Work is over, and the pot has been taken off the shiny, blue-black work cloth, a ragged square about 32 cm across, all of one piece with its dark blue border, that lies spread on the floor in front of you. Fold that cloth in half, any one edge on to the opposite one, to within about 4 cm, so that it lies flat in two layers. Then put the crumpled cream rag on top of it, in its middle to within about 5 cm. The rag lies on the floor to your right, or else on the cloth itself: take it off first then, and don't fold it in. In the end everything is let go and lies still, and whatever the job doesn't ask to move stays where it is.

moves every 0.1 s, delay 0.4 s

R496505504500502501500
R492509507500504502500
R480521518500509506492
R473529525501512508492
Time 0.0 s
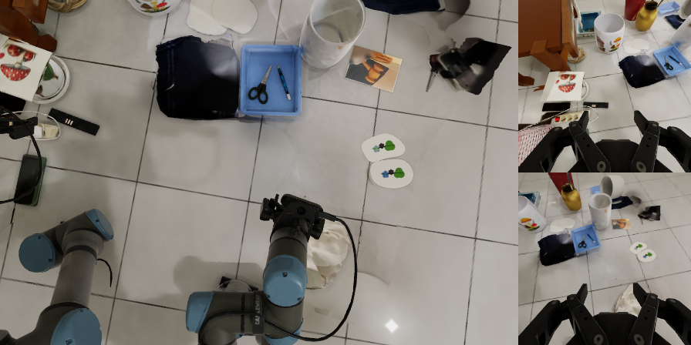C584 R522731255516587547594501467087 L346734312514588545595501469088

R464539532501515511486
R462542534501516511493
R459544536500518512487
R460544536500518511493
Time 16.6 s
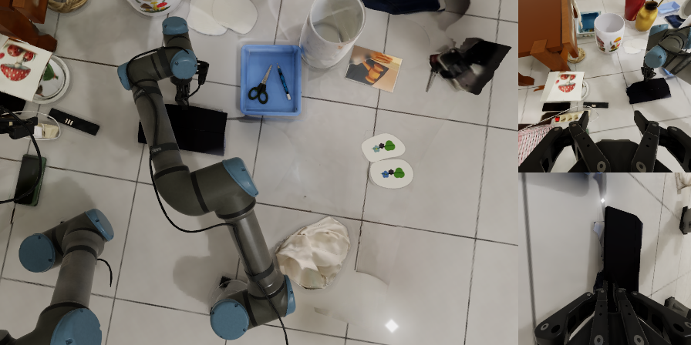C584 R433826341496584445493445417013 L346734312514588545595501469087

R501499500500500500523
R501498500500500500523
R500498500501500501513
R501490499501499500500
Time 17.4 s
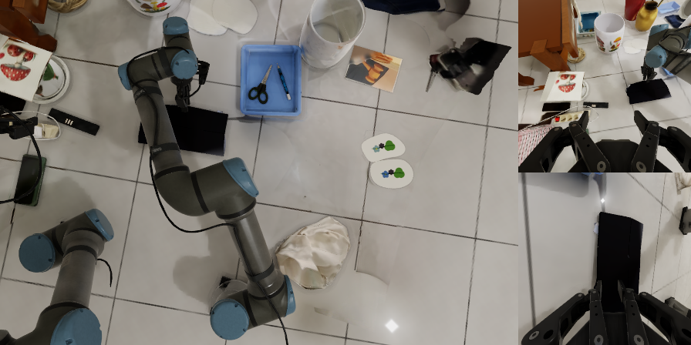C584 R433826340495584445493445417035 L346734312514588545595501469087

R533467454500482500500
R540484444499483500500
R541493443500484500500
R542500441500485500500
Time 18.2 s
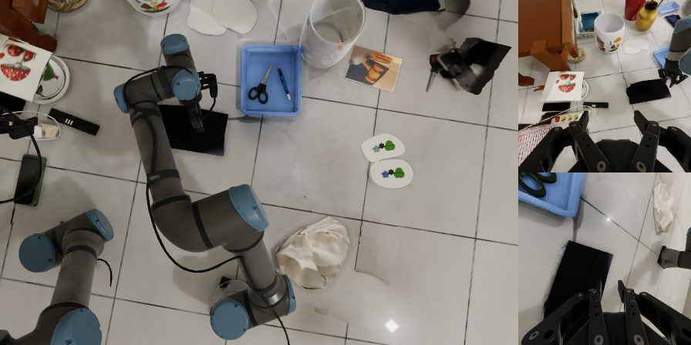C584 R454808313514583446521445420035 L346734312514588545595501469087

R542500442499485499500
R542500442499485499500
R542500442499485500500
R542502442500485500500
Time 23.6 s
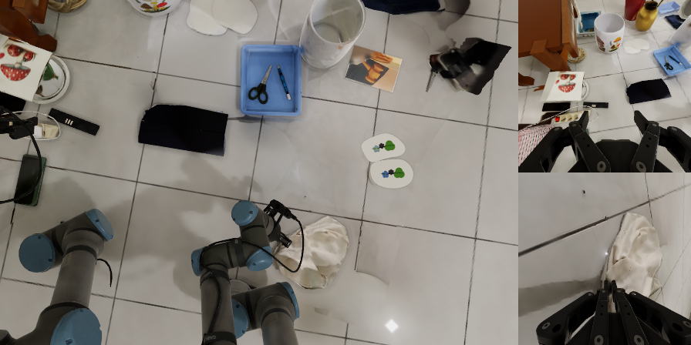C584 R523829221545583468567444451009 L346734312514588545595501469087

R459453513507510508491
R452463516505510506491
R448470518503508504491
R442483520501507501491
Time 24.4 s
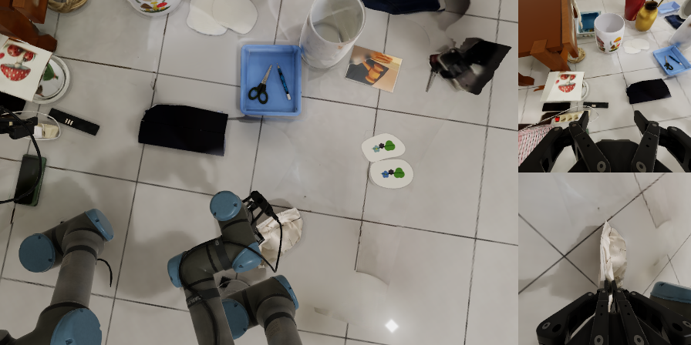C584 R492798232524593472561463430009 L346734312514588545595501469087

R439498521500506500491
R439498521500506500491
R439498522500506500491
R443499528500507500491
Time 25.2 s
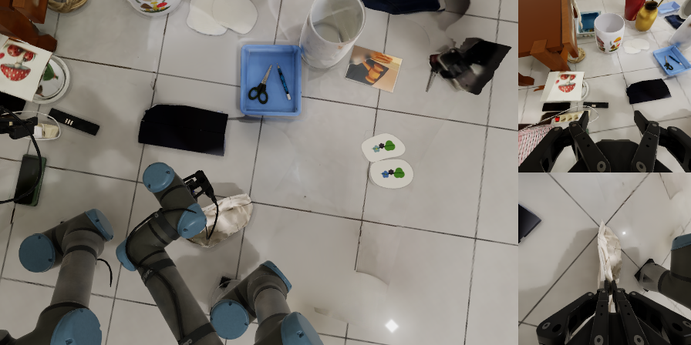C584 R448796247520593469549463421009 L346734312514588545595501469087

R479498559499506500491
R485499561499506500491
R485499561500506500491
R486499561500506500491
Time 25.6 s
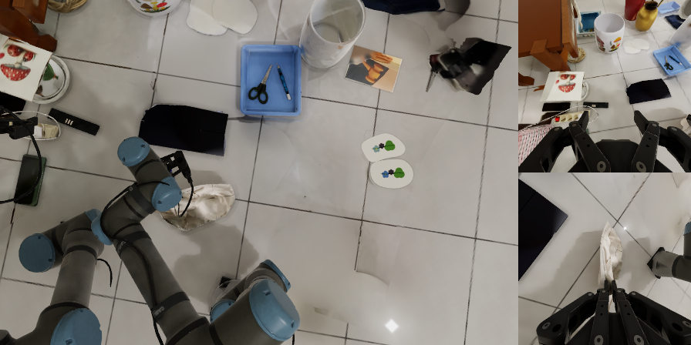C584 R433795264517593467543463417009 L346734312514588545595501469087

R486499562500505500491
R487503562499505500491
R487508561500506500491
R489513554499505500491
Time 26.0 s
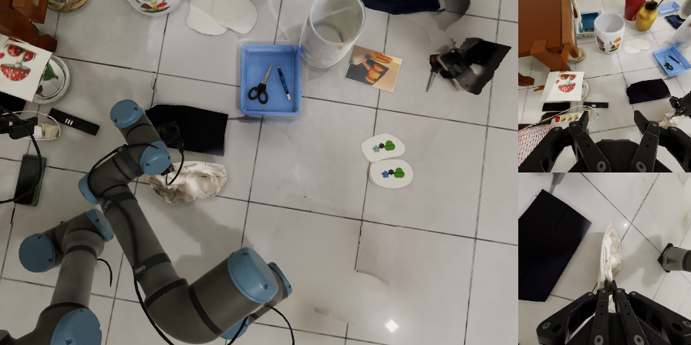C584 R427795287514593466536463414009 L346734312514588545595501469087

R490516547498503499491
R491521540497501499491
R491524538497500499491
R493528534497500499491
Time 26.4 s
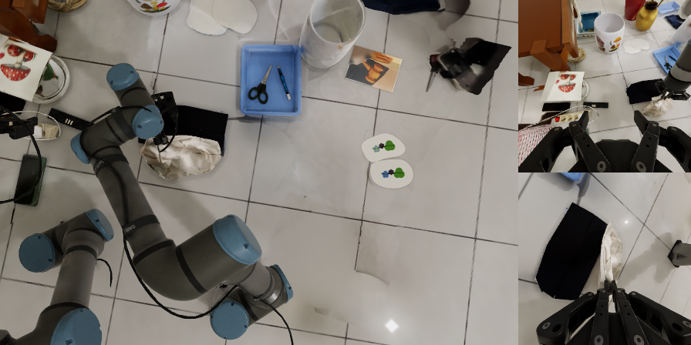C584 R423796307512593465531463412009 L346734312514588545595501469087

R493530533497500499491
R494532533497500499491
R494532533496500499491
R494531533496500499491
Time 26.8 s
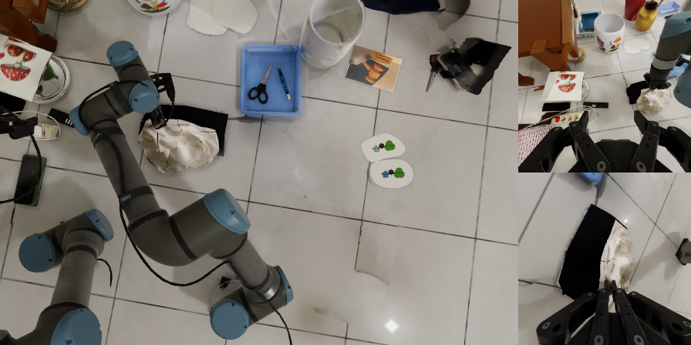C584 R419804323513591462529459413009 L346734312514588545595501469087

R493531532497500499491
R495526526
R496520519498500499491
R499510509
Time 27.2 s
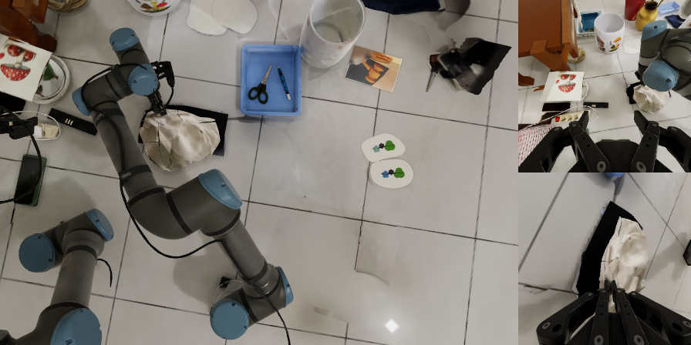C584 R416815335514590458529455415009 L346734312514588545595501469087

R500505504
R501502500
hold
hold
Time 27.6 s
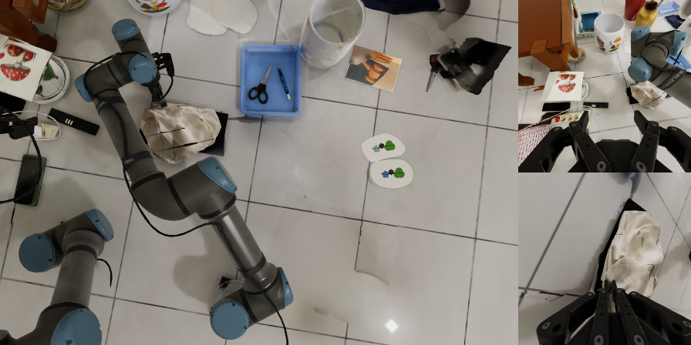C584 R414823343515588456528453416009 L346734312514588545595501469087

hold
hold
hold
hold
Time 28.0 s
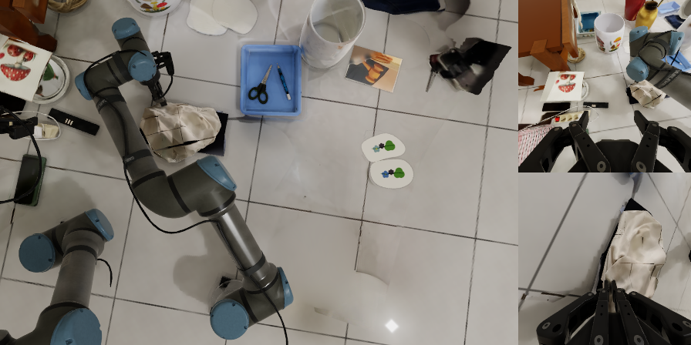C584 R414823343515588456528453416009 L346734312514588545595501469087

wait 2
R500500500500500500527
R500499500500500500527
R500498500500500500527
R500498500500500500516
R500492500
R500486500
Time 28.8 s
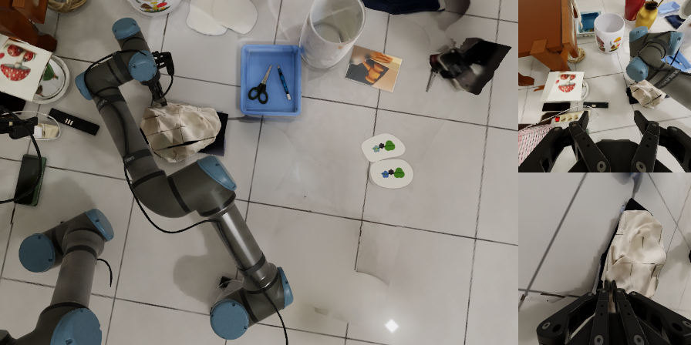C584 R415823343515588456528453416014 L346734312514588545595501469087

R501467499
R502454497
R505445494505500502509
R507445492510500504509
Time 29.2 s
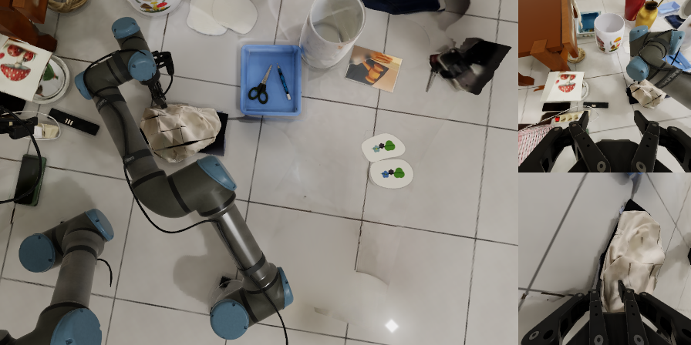C584 R415820343515588455528453416036 L346734312514588545595501469087

R510448489518500506527
R510452488523500507519
R512456484525500508535
R512456483525500509521
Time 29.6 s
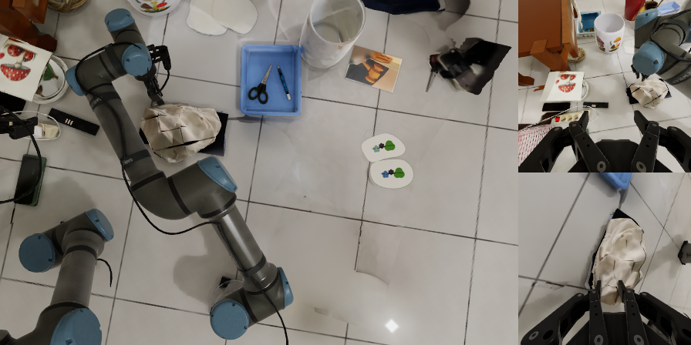C584 R416804341513591460529458414045 L346734312514588545595501469087

R510467486519500507524
R507475490514500505511
R502488496506500502507
R501494497
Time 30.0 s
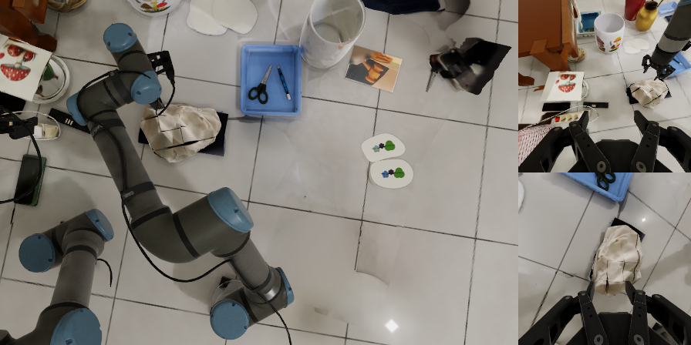C584 R420790337505599484532483407070 L346734312514588545595501469087

hold
hold
hold
hold
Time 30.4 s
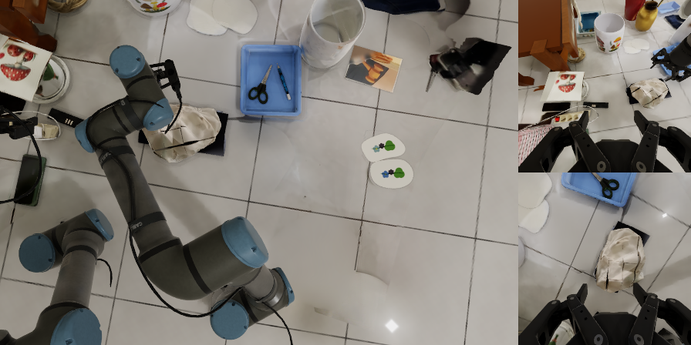C584 R422782334499600500532500405087 L346734312514588545595501469087

hold
hold
hold
hold
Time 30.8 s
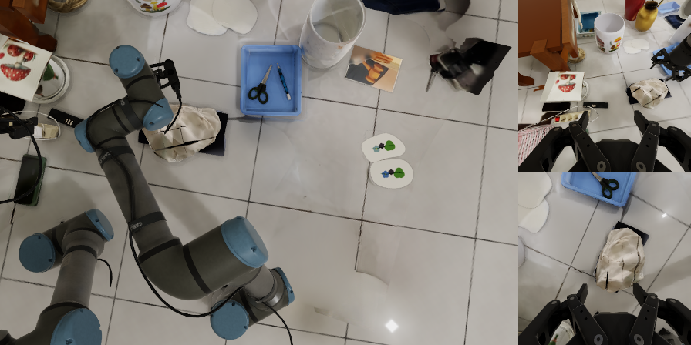C584 R422782334500600500532500405087 L346734312514588545595501469087

hold
hold
hold
hold
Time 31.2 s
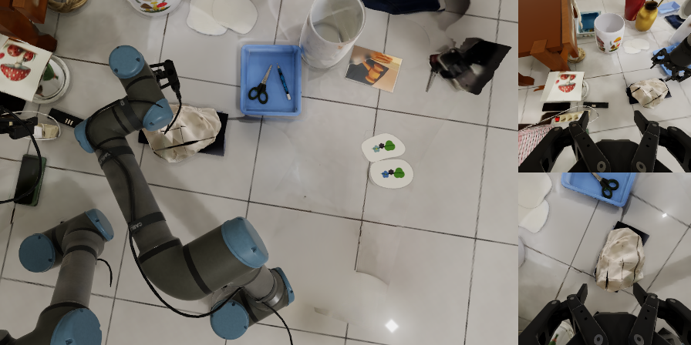C584 R422782334499600500532500405087 L346734312514588545595501469087

hold
hold
hold
hold
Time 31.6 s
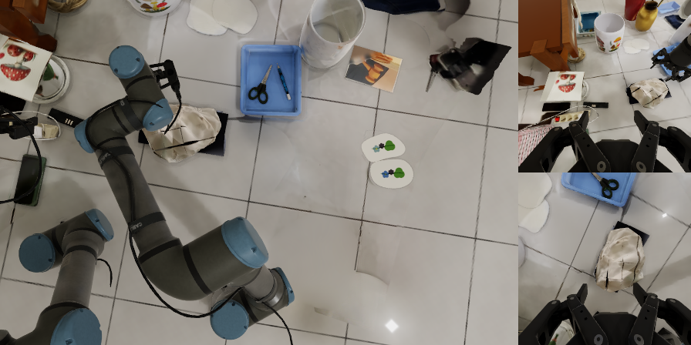C584 R422782334499600500532500405087 L346734312514588545595501469087

done
